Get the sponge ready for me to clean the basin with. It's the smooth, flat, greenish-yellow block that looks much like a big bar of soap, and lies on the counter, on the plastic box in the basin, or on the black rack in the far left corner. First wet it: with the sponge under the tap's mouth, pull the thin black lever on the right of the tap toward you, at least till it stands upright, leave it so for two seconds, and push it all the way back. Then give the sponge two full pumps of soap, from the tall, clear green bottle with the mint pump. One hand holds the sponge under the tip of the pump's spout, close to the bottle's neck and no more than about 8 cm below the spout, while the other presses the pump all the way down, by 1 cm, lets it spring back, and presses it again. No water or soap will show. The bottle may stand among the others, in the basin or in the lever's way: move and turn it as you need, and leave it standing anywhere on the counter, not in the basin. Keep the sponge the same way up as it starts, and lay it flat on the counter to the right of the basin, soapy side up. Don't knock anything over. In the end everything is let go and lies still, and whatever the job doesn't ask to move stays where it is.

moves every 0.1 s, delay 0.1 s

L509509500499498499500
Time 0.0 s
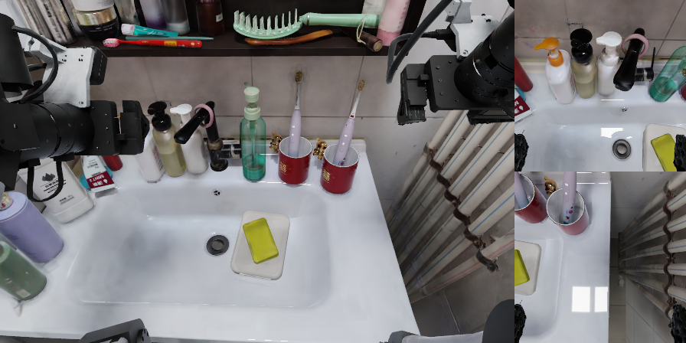C545 R559564336503587549600499494094 L443566340509556582600498490094

L518517500498497499500
L527527501497495498500
L526524501499491498500
L521519503502488498500
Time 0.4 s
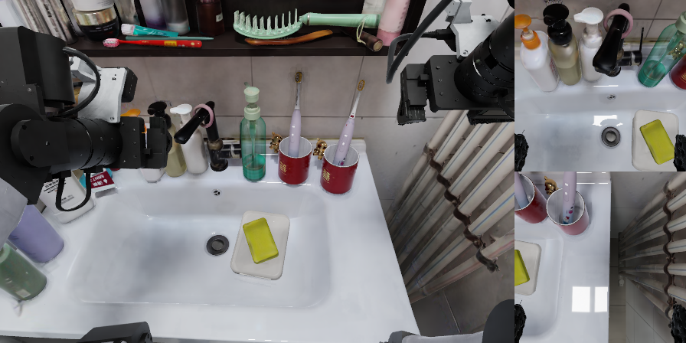C545 R559564336503587549600499494094 L454576339513563576599496487094

L518517505503485498500
L518517506503484497500
L519517507503484497500
L519519508503484496500
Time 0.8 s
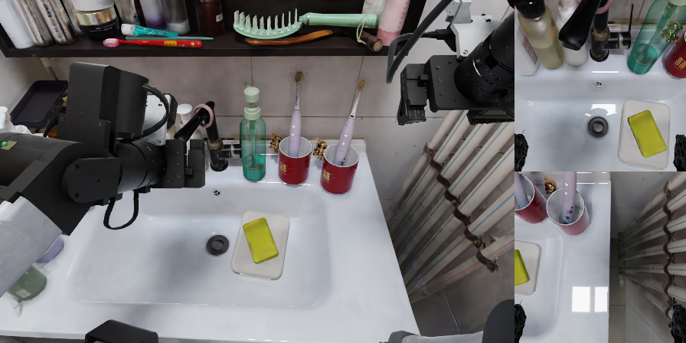C545 R559564336503587549600499494094 L464584337509566575600496492094

L520521509502483496500
L521524509502484496500
R492501502502501500500 L523523508502484496495
R485503505503502499500 L524523508503485495495
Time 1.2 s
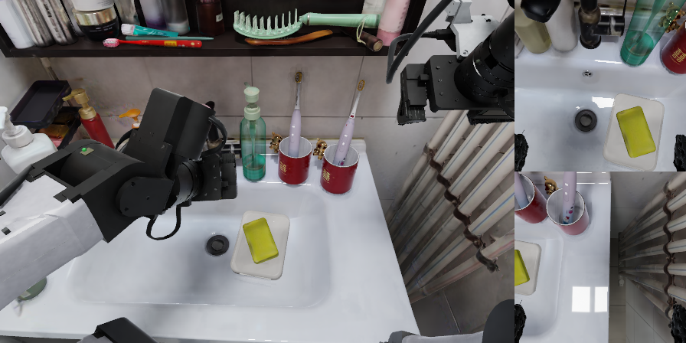C545 R559565336503587549600500494094 L474595337503570572600495500092

R479503507505504499500 L524521507503485495500
R474500509510507498500 L525522507503485495500
R471496511513510497500 L526524507502486495500
R469495513515512496500 L526524506502486495500
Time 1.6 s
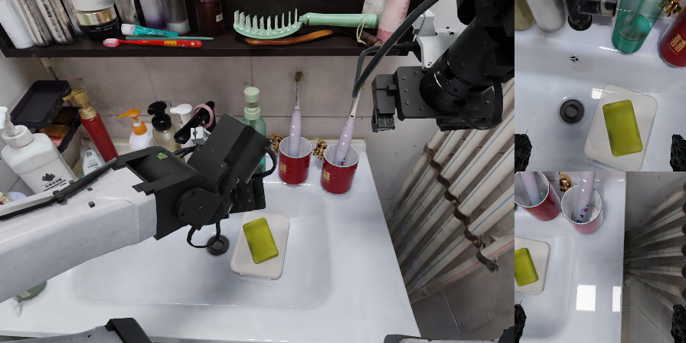C545 R548569338502587549600499496094 L484605337499572569599494508090

R470494517516514497494 L526525506502487495500
R472496519517516497494 L527525505503487495500
R474495519518517498500 L527523506503488495500
R473494519519517498500 L525525506504489495500
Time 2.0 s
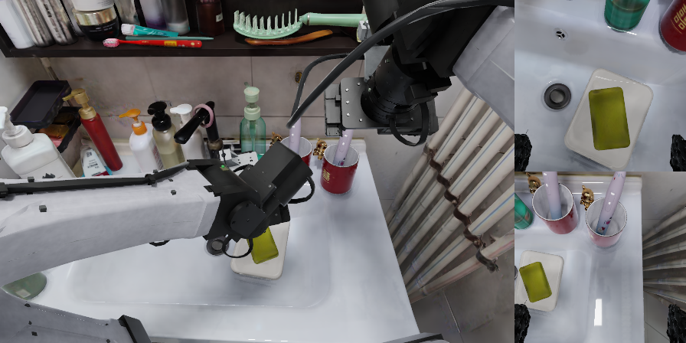C545 R535572342507583555600496493089 L491615336494575566599494516090

R473493520519517498500 L522525506505490495500
R473494521518517498500 L522525506505491494500
R472498523517517498494 L514529504505492495500
R471501522516517498494 L506534501505494497500
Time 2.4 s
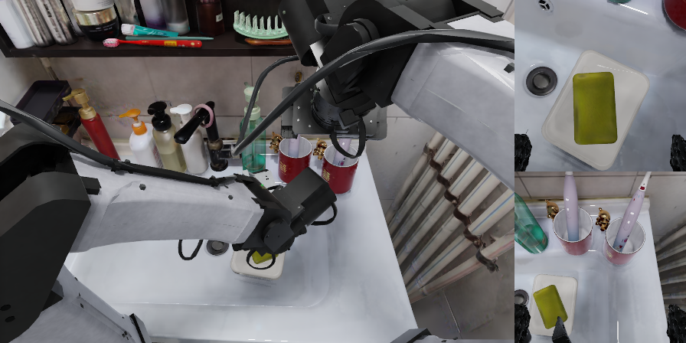C545 R521573347514574566599495484086 L499628336492576564597491523090

R471500520516516498500 L498537498505495498500
R470499520517516498500 L495534497505496500500
R469496520518516498500 L497527499505497499500
R468493520519515499500 L499521501505498499500
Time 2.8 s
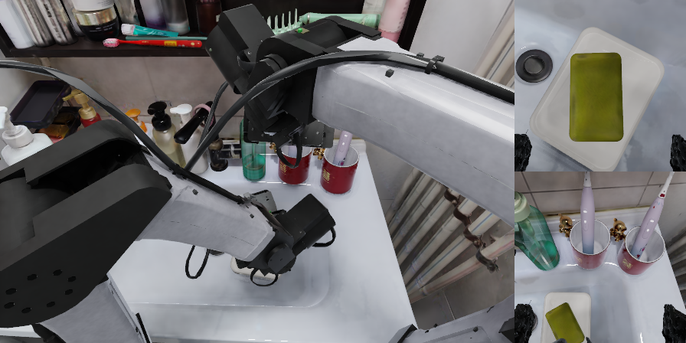C545 R509578351523568570597492475083 L498640333491577564596490525090

R467489520520514500495 L499512502505498499500
R467487520520514500495 L498506502505498500500
R467487519520514500500 L498501502504498501500
R468491521519513499500 L496501501503498502500
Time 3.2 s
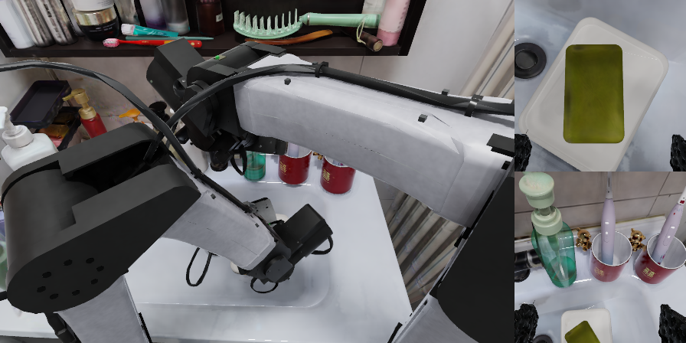C545 R496580357530558575594495466079 L499643334494575565596486525090

R470495521519513498500 L495501500503498503500
R472497521518513498500 L494502500503498504500
R484501525518512498493 L495502500502498503500
R496503525516511497493 L495502500501499503500
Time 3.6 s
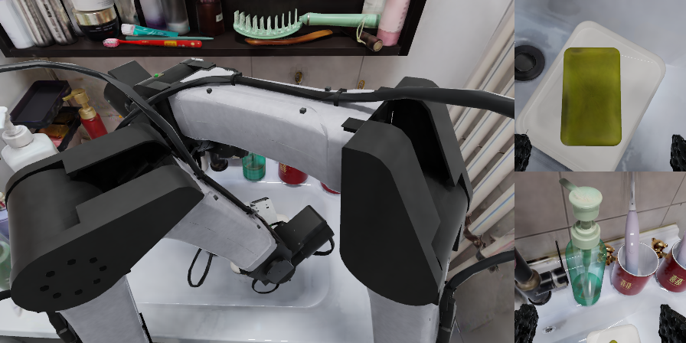C545 R484583364537549579591498458076 L499643334492574567596487526090

R505502524514509497500 L496500500
R506502523512508497500 L498500500
R508502519510507497500
R510504516507506495500
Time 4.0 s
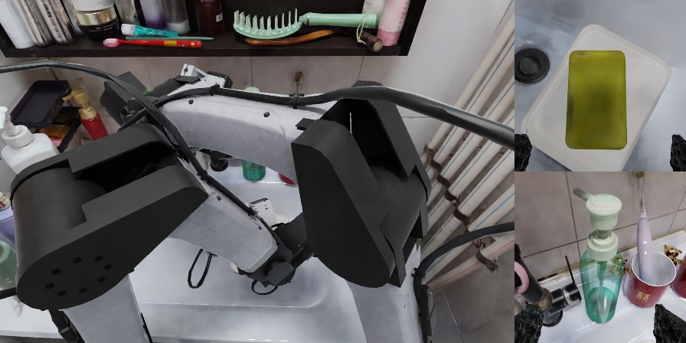C545 R483585370541542581588504453072 L498643334490573567596488527090

R511505513506505494500
R512505512505505494500
R513507511504505493500
R512506510503504494500
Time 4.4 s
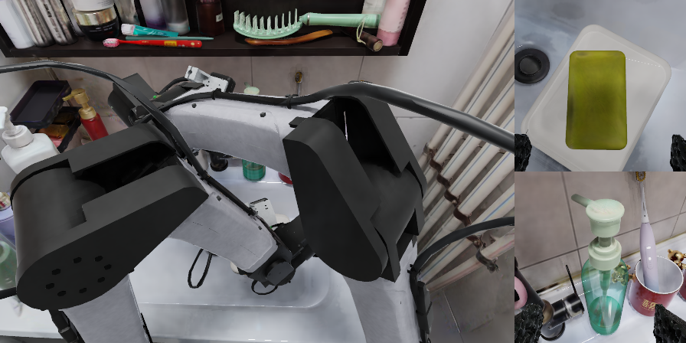C545 R484586373542539582588506452072 L498643334490573567596488527090

R512506510503504493500
R512506510503504493500
R511505508503504494500
R510504505502504494500
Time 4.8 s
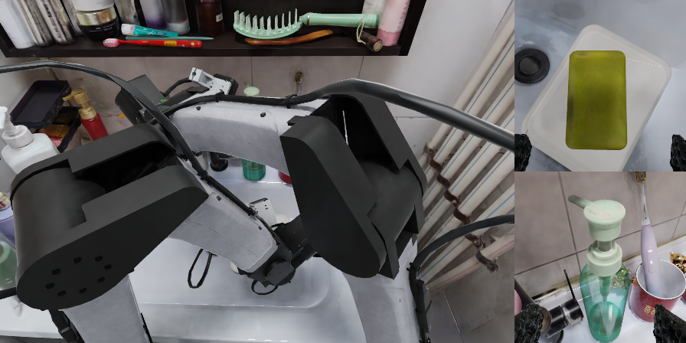C545 R486587375543538582587507452072 L498643334490573567596488527090

R509503503502504494500
R509502502501504494500
R509502502501504494500
R509502502501503494500
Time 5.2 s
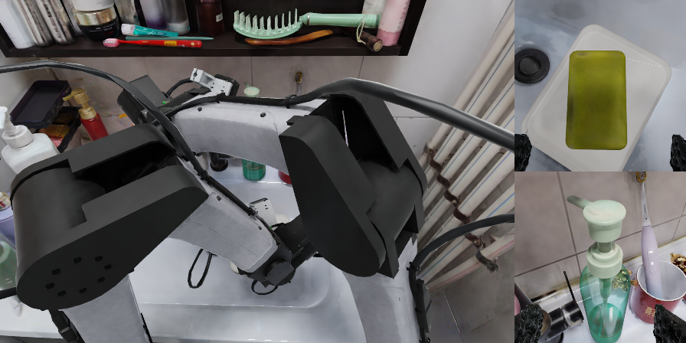C545 R486588376543537582587506451072 L498643334490573567596488527090

R508501502501503495500
R506500501501502496500
R503500501
hold
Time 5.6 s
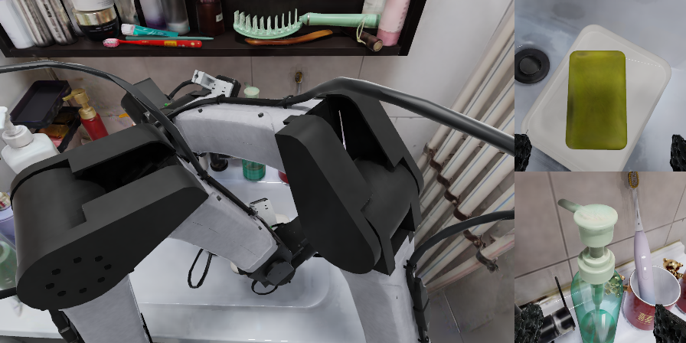C545 R488588376547534581586503449072 L498643334490573567596488527090

hold
hold
hold
hold
